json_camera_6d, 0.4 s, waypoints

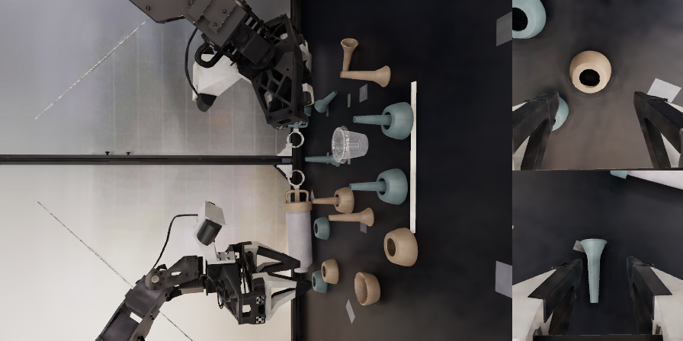R 80 -125 549, 54 18 82, -5 -97 24, 32. L 65 159 537, 99 -3 16, 16 26 -95, 54. Camera 198, -99 0 -14
{"right": {"position": [0.080, -0.125, 0.549], "rotation": [-0.838, 0.174, 0.518, -0.052, -0.969, 0.242], "gripper": 0.032}, "left": {"position": [0.065, 0.159, 0.537], "rotation": [0.010, -0.964, -0.266, 0.160, 0.264, -0.951], "gripper": 0.054}}

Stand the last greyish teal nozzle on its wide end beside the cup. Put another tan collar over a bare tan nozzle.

{"right": {"position": [0.076, -0.116, 0.549], "rotation": [-0.841, 0.165, 0.515, -0.034, -0.967, 0.253], "gripper": 0.032}, "left": {"position": [0.070, 0.159, 0.545], "rotation": [0.034, -0.962, -0.271, 0.138, 0.273, -0.952], "gripper": 0.054}}
